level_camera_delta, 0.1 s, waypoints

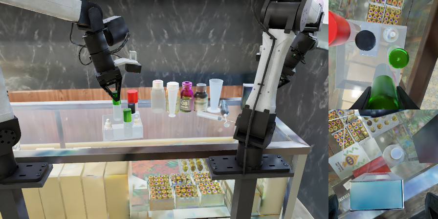R 370 274 869, -39 90 17, 40 1 91, 81. L -147 270 753, 25 96 8, 33 0 -94, 24. Camera 409, 0 39 92, 100 0 0

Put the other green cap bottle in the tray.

R500500500501499500501 L501505501500500500494
